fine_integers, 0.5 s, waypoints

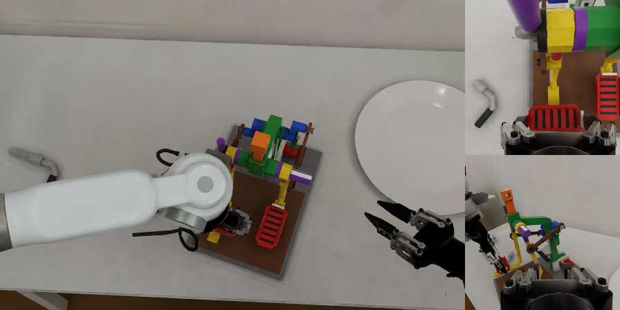R 431 -214 221, 58 72 -37, 72 -67 -17, 34. L 436 51 88, 19 -6 -98, -25 -97 1, 84. Camera 113 -1 1092, 42 3 -91, 8 -100 0
43113,-21380,22111,-20715,-7704,-12900,3424,43645,5116,8823,30701,-3881,3068,8373

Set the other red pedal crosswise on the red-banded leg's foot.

43113,-21380,22111,-20735,-7681,-12883,3506,43800,5170,8742,30900,-3804,3065,4277
